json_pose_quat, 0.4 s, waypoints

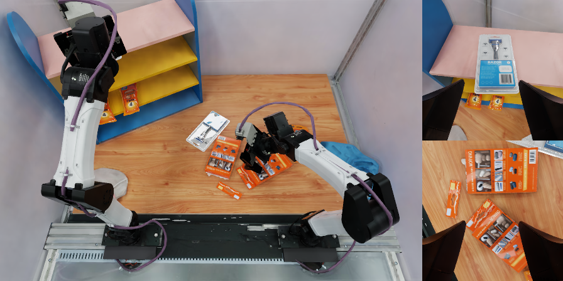R 257 -110 125, 22 64 -74, 94 -33 -1, 90. L 414 349 491, 83 52 -17, 53 -85 1, 90. Camera -159 2 961, 50 3 -86, 1 -100 -3
{"right": {"position": [0.257, -0.110, 0.125], "rotation": [0.213, -0.762, -0.537, -0.292], "gripper": 0.090}, "left": {"position": [0.414, 0.349, 0.491], "rotation": [0.175, -0.734, -0.215, -0.619], "gripper": 0.090}}

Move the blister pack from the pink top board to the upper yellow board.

{"right": {"position": [0.257, -0.109, 0.125]}, "left": {"position": [0.478, 0.380, 0.482], "rotation": [0.185, -0.743, -0.211, -0.607]}}
